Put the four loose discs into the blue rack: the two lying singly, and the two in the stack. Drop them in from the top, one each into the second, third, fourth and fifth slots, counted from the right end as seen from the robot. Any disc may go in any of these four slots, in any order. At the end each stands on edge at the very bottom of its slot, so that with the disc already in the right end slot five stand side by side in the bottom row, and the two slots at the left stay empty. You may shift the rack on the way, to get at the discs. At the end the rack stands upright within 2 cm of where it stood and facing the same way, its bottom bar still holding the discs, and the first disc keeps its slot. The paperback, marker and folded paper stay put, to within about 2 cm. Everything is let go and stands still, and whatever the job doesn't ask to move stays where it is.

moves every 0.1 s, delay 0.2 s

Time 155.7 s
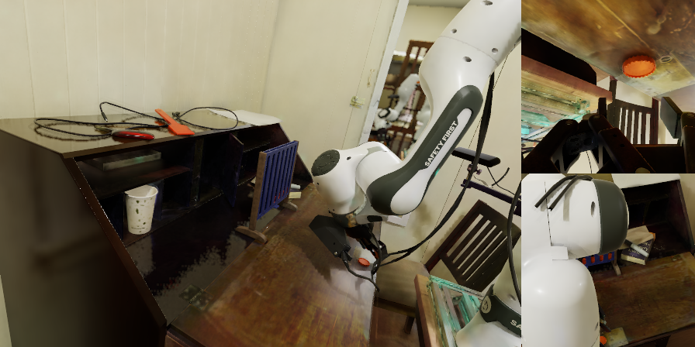C518 R596598413563573527463497593053e615450369

R492507503
R494505502
R497503501
hold
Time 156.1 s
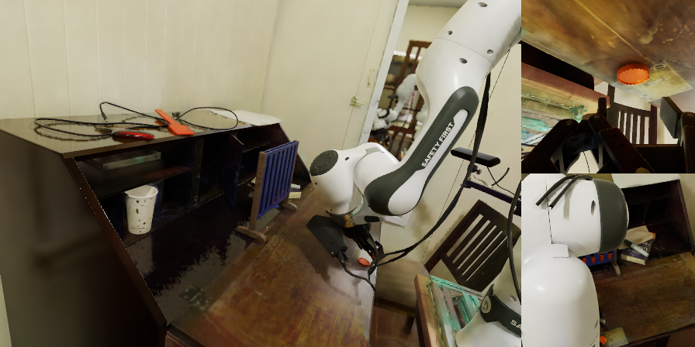C518 R594600414562574527463497593053e614450370

hold
hold
hold
hold
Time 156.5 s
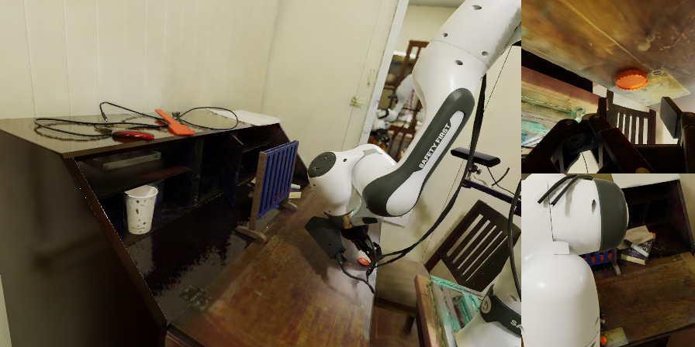C518 R594601414562574527463497593053e612451371

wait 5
R501502500
R501505500
R501508499
R501511497
R502513495
R503514495
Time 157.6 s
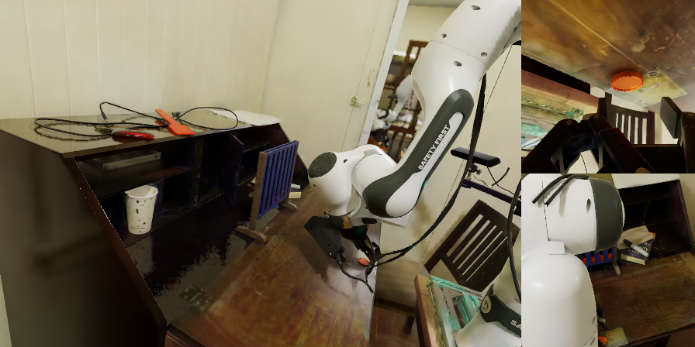C518 R593602415561574528462495593053e611451370

R503513494
R503510495
R503507495
R503505495
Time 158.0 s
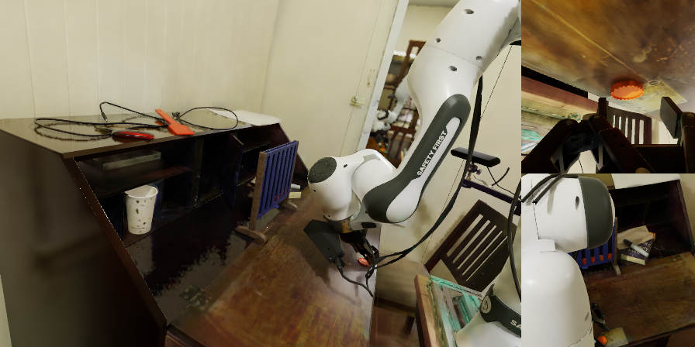C518 R593604415560574530461495592053e608452369

R502504495
R502504495
R502504495
R501503497
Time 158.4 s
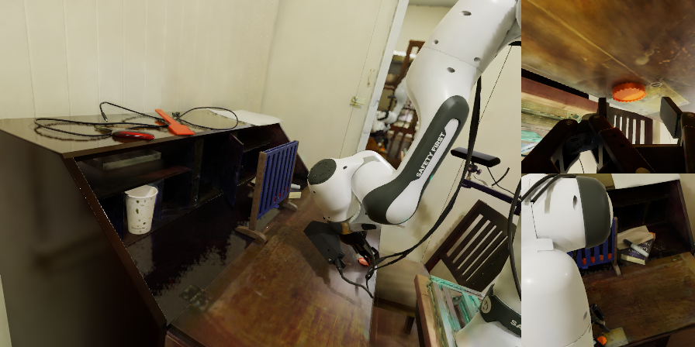C518 R594605414561574529462495592053e607452369

R500502499
hold
hold
hold
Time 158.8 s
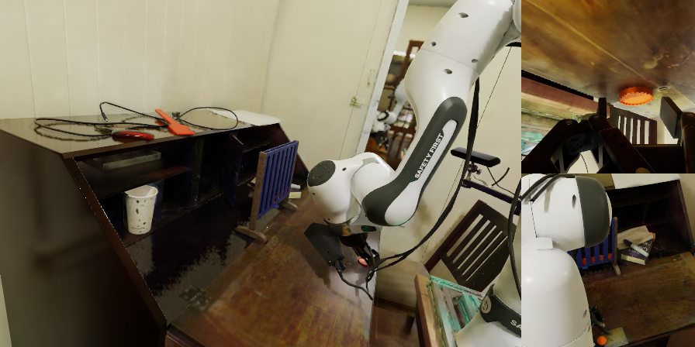C518 R594606413562574527463496593053e607453369

hold
hold
hold
hold
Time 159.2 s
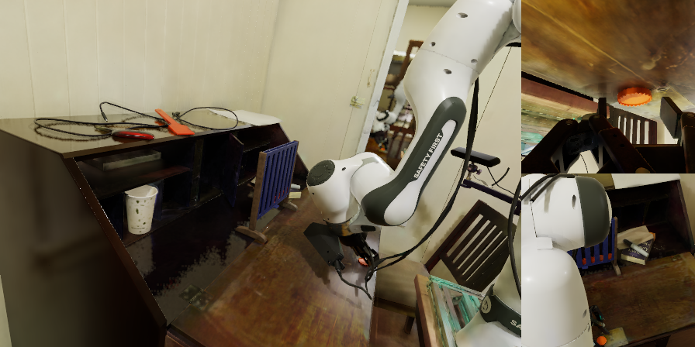C518 R594605414561574527463496593053e606453369

hold
R501500500500499499460
R501500500500499499460
R501500500501500499460
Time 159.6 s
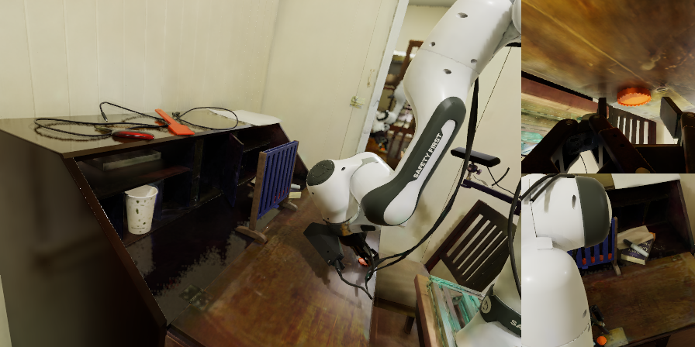C518 R594606414561574527463497593046e606453369

R500499500501500500460
R500499500501500500468
R499500499500500500470
R500500499500500500470
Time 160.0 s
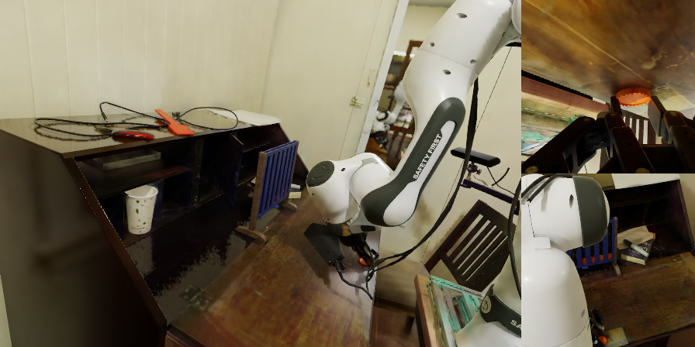C518 R594605414562573528462496593030e606453368

R500500500500500500470
hold
hold
hold
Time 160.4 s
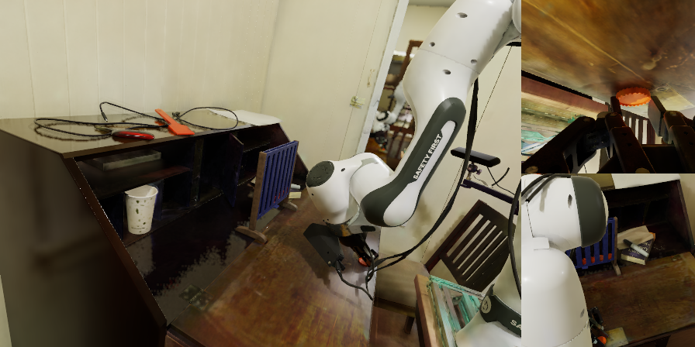C518 R594605414562573528462496593030e606453368

hold
R500490500
R499480500
R495465502501501504490
R492451504503502507490
R487442505505504514490
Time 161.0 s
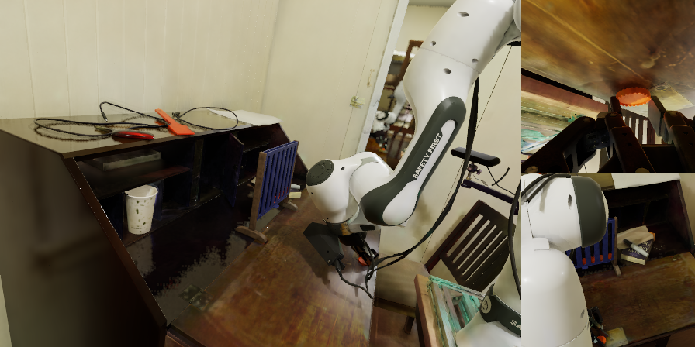C518 R593603414562574528463496593030e609451367

R486438505506506519490
R486439505507508522490
R488441505507509523490
R487445506506510524490
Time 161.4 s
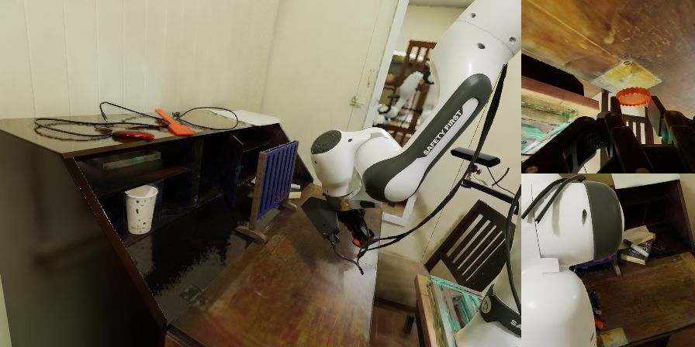C518 R585589417551581529468486594030e623447361

R484449507506511525490
R480453508505511526490
R477455509505512526490e545503466
R475458510504513525490e534504466
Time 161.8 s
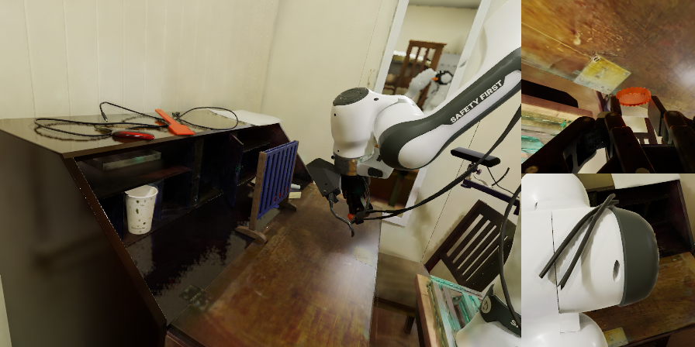C518 R577573420533590529481476595030e640445354

R474459512504513525490
R472460514503512524490
R470460515502512523490
R467460517501513523490e505502479
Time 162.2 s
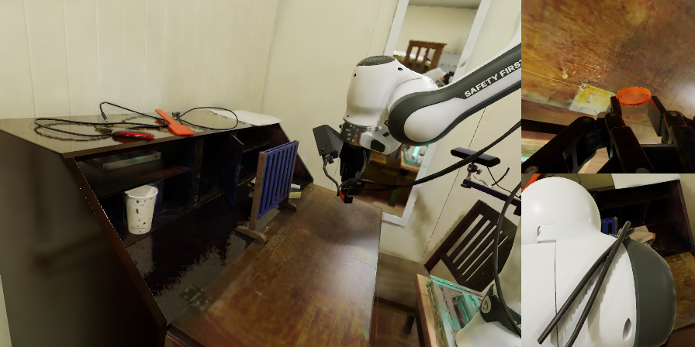C518 R568561423512595528500472596030e649445348

R466462518500513523490e498501481
R465464520499513523490
R464466521499512522490
R463469520498512521490
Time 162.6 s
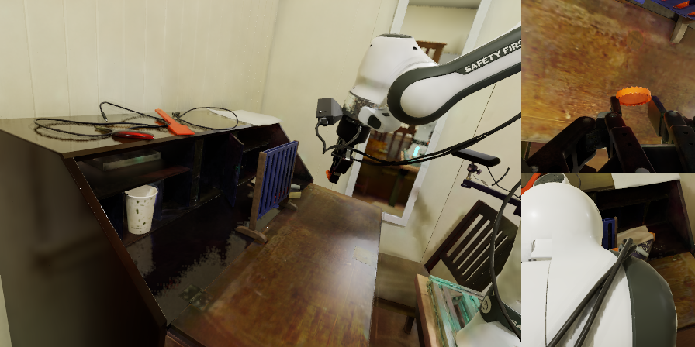C518 R556550427491596526519476595030e651446344

R463472520497511520490e483498499
R472481517497509514490e481498498
R471484519496509514490
R467485521496509515490
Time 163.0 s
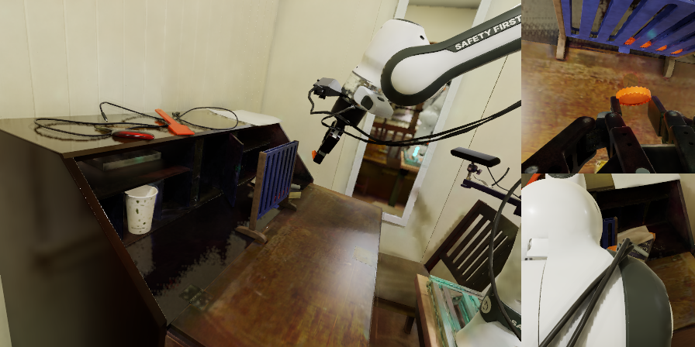C518 R545541431472593525533485593030e650445344

R472488518496507512490
R470491518497506509490e474497511
R469493517497505508490e472498512
R468494517498504507490
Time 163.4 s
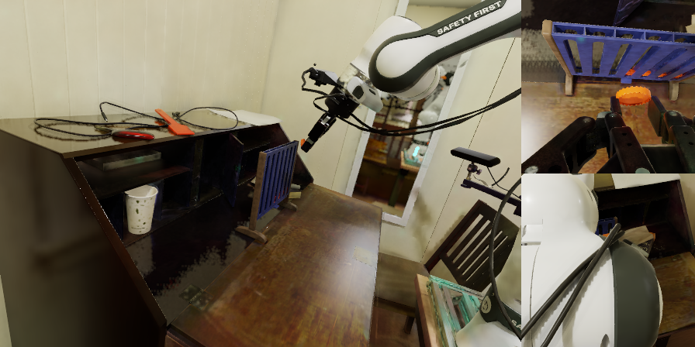C518 R536537436461589523541494591030e645445346

R477497515499503504490
R481502514
R484504513
R485505512
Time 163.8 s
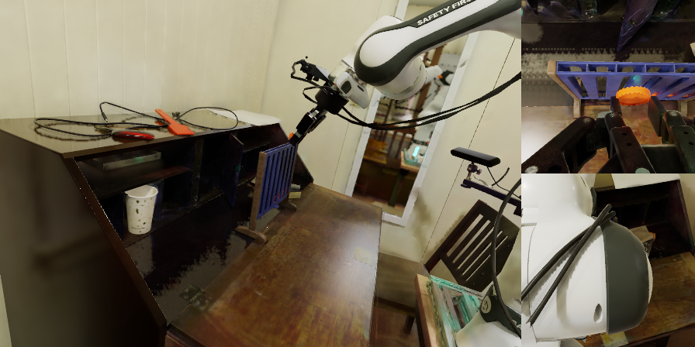C518 R529536439456587522544499590030e640444349

R486505511
R487504510
R488503509e482501504
R489503508e483501503
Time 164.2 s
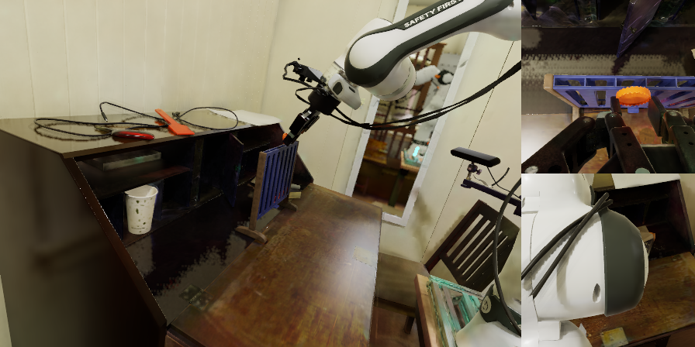C518 R525537441456587522544499590030e636444352

R490503509
R492503508
R495502507
R497501506
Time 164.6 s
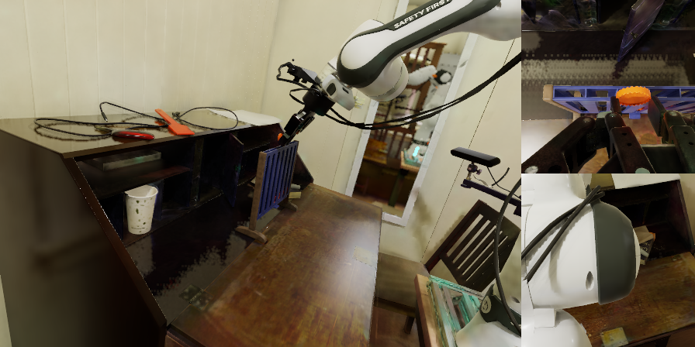C518 R522538442456587522544499590030e633444353

R498499505
R499499505
R499499504
R499500502
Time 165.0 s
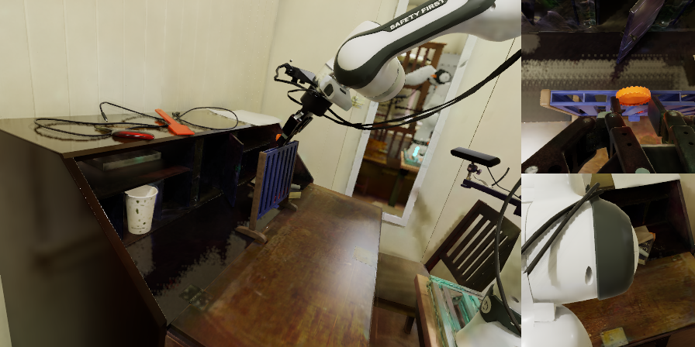C518 R521538443456587523544499590030e632445354

hold
hold
hold
hold
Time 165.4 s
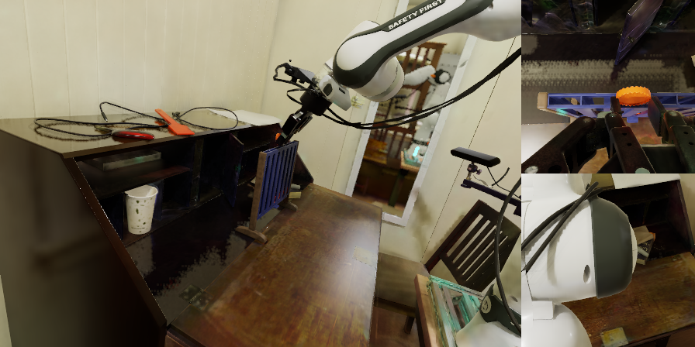C518 R521538443457587523545499590030e631445354

hold
R501501500
R501503500499500500490
R501505500
R501506500
R501507500
R501507500
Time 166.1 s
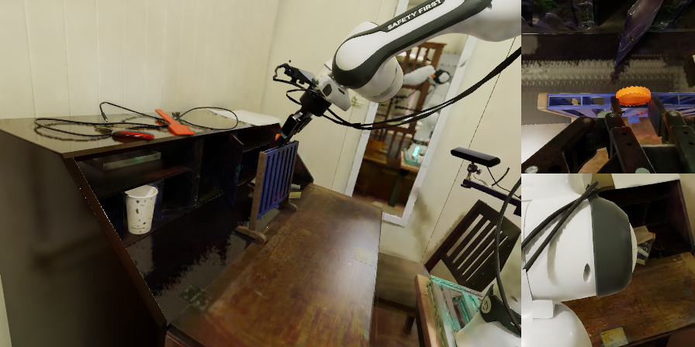C518 R521539443456587522545500589030e631445354

R500505501
R498504501
R497503501
R496502502
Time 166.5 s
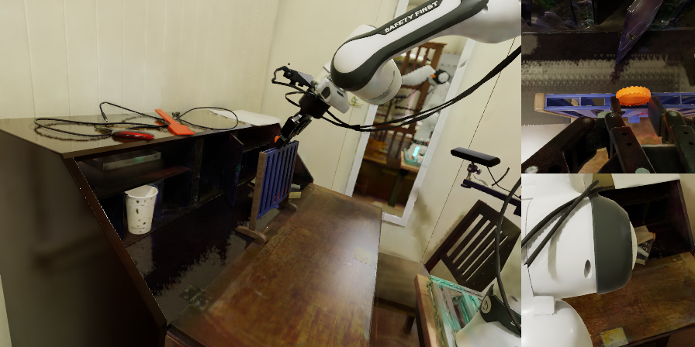C518 R521541444457587522545500589030e630445355

R496502501
R497502501
R498502500
R500503499
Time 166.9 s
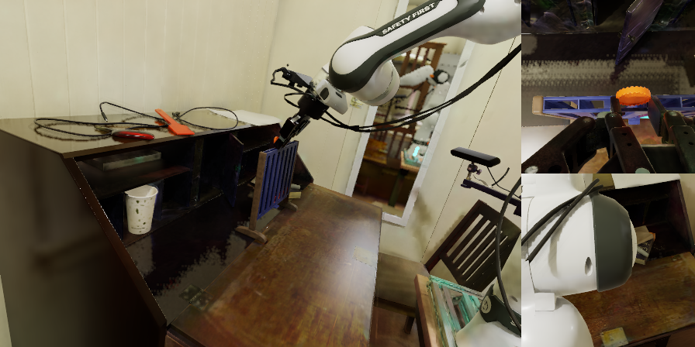C518 R520541444457587522545500589030e629445356

R501503498
R502503498
R502503498e498500495
R502503498e498500495
R503502498
R503502498
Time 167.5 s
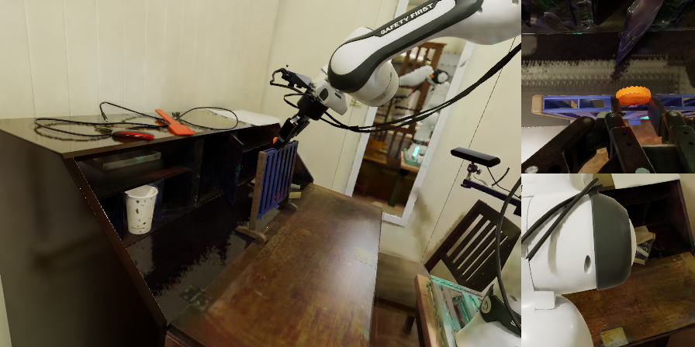C518 R520542444456587522545500589030e629445356

R503501498
R503501498
R503501498
R503501498
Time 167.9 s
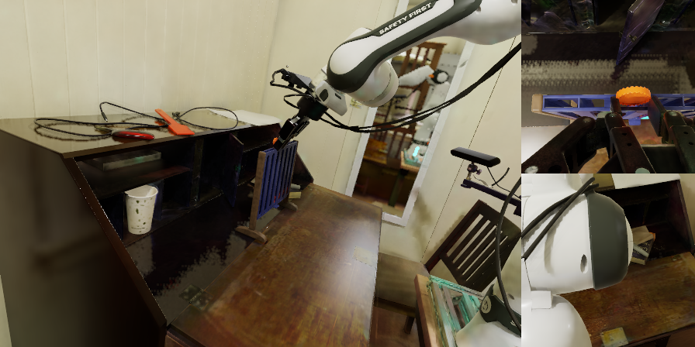C518 R520542444456587522545500589030e628445356

R502500498
R502500498
R502500498
hold
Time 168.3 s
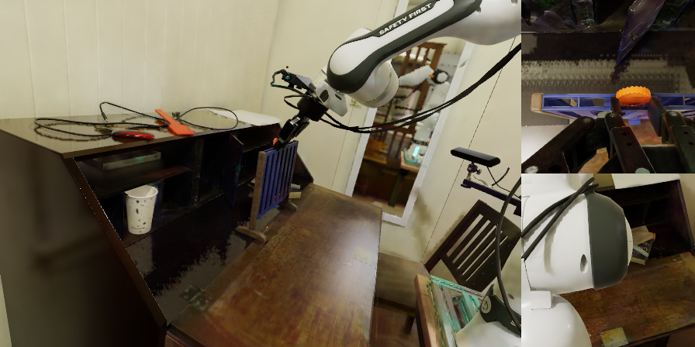C518 R520542444456587522545499590030e628445355

hold
hold
hold
hold
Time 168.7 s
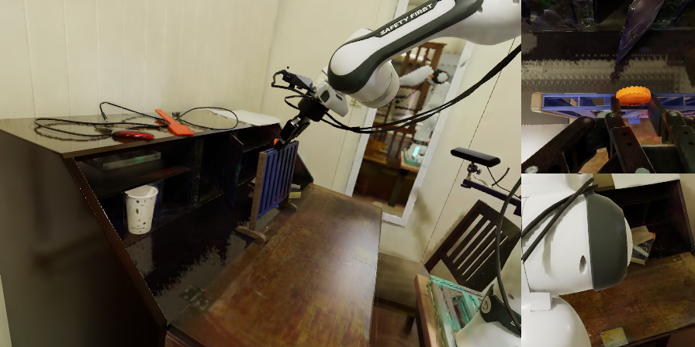C518 R521542444456587522544499590030e628445355

R500500500500500500523
R500500500500500500523
R500500500500500500523
R500499500500500500516
R500499501500500500507
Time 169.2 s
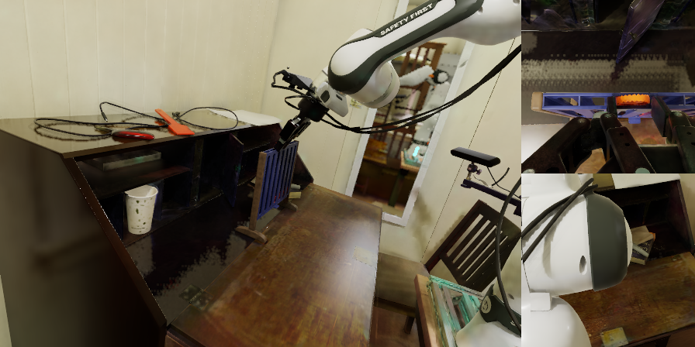C518 R521543443457587522544499590045e628445355

hold
hold
hold
hold
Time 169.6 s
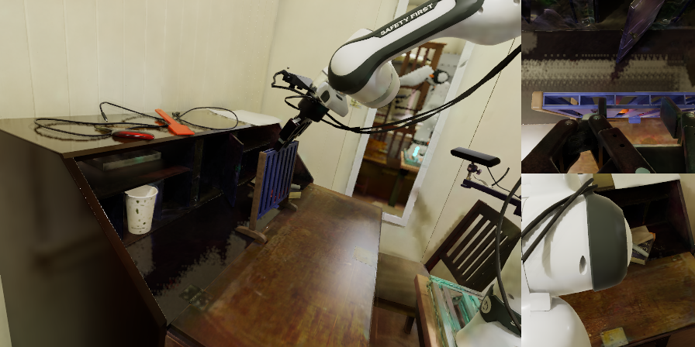C518 R521542443457587522544499590052e628445355

hold
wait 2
R505491498
R511482495
R525474487499500500536
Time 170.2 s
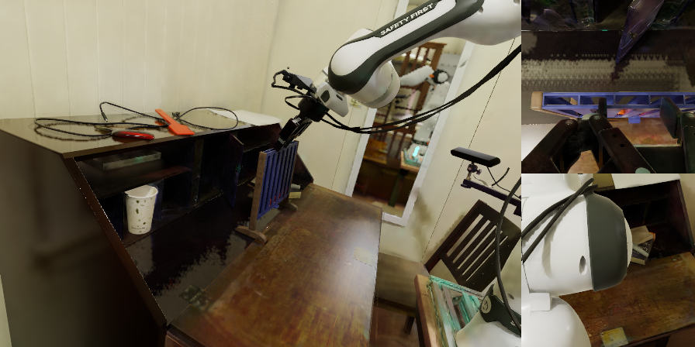C518 R521542444456587522545499590052e629445354

R537469480499500500536
R545472476499500500533
R546477475500500500525
R541483477500500499516
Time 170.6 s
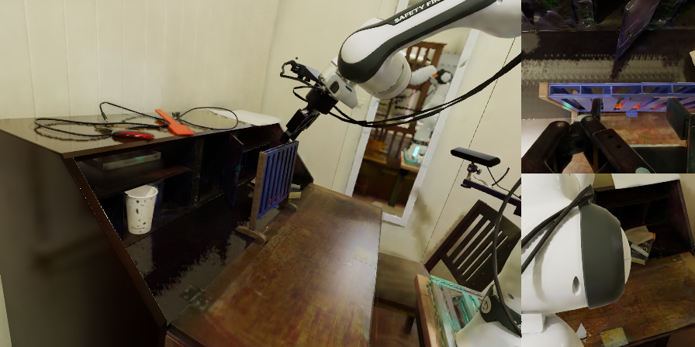C518 R527534441456587522545500589072e635445347

R532490481500500499507e522506464
R526494484e516506470
R522497487
R519498489
